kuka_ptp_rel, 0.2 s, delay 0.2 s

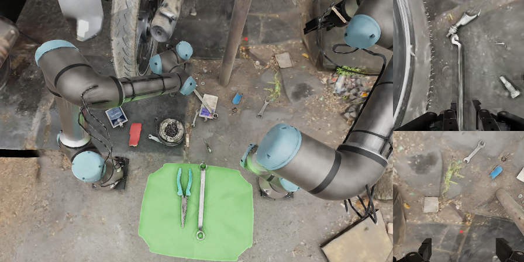R joints 61 -103 89 -95 -71 -41, 510 -452 458, 43 13 -90, -27 96 1, 88. L joints 44 -64 99 -112 -65 -219, 555 189 59, 16 45 -88, -15 -87 -47, 24. Camera -150 -22 1049, 36 1 -93, 4 -100 1

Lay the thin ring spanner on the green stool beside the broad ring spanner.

L: PTP_REL {A1 0.61, A2 0.95, A3 0.09, A4 -1.32, A5 0.13, A6 0.67}
L: GRIP(24.1)
